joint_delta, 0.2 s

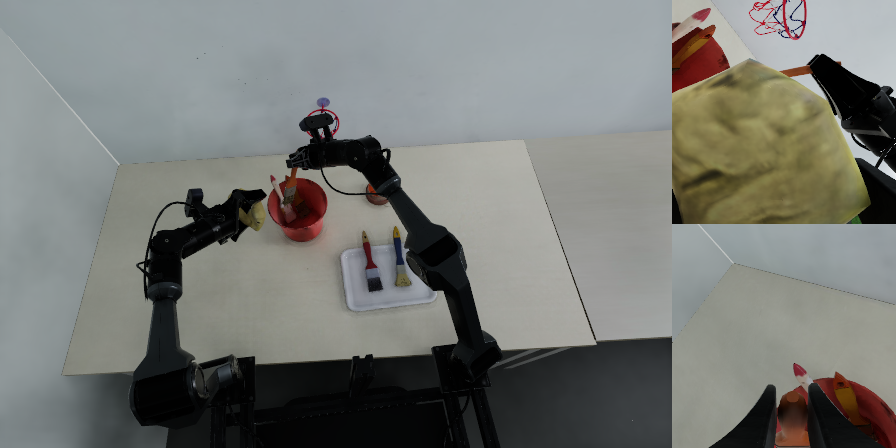R joints 26 129 -136 27 52 -2, 482 94 307, 43 69 -59, 56 -71 -43, 16. L joints 10 68 -55 -67 55 5, 333 193 321, 65 -62 -44, 17 -44 88, 85. Camera -118 12 1071, 47 -1 -88, -5 -100 -2

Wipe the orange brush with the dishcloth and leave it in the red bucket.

R591546448272508589486 L468436539537443407485
